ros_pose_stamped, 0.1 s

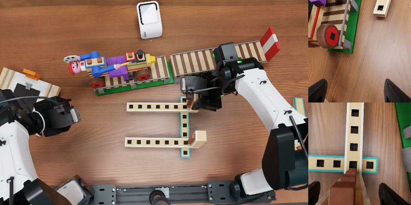R 291 -115 114, 0 47 -88, 100 -4 -2, 57. L 253 276 152, 47 -51 -72, -88 -28 -39, 57. Camera 22 33 910, 31 -2 -95, -3 -100 1
right_pose: {position: {x: 0.2906, y: -0.1152, z: 0.1137}, orientation: {x: -0.700, y: -0.673, z: -0.168, w: 0.172}}
right_gripper: {position: 0.0572}
left_pose: {position: {x: 0.2534, y: 0.2763, z: 0.1523}, orientation: {x: 0.707, y: -0.600, z: 0.372, w: 0.043}}
left_gripper: {position: 0.0569}

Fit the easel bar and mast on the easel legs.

right_pose: {position: {x: 0.2937, y: -0.1105, z: 0.1184}, orientation: {x: -0.696, y: -0.675, z: -0.178, w: 0.170}}
right_gripper: {position: 0.0571}
left_pose: {position: {x: 0.2534, y: 0.2763, z: 0.1522}, orientation: {x: 0.707, y: -0.600, z: 0.372, w: 0.043}}
left_gripper: {position: 0.0579}
